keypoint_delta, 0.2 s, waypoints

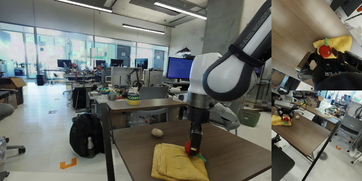R 231 292 450, -1 100 -1, -39 -1 -92, 64. Camera 335, 1 18 98, 100 -6 0

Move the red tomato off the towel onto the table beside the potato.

R498501500486500463518501539
